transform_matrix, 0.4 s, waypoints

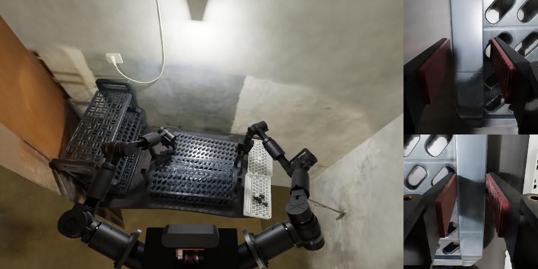R 589 -333 69, 5 0 -100, -19 -98 -1, 28. L 653 182 57, 21 -4 -98, -20 -98 0, 40. Camera -93 -11 1461, 52 -2 -85, 0 -100 3
right matrix: 0.980 -0.192 0.049 0.589 -0.192 -0.981 0.000 -0.333 0.048 -0.009 -0.999 0.069; gripper: 0.028
left matrix: 0.957 -0.202 0.210 0.653 -0.197 -0.979 -0.042 0.182 0.214 -0.001 -0.977 0.057; gripper: 0.040

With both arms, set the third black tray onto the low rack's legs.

right matrix: 0.980 -0.192 0.048 0.589 -0.192 -0.981 0.000 -0.333 0.047 -0.009 -0.999 0.069; gripper: 0.000
left gripper: 0.026
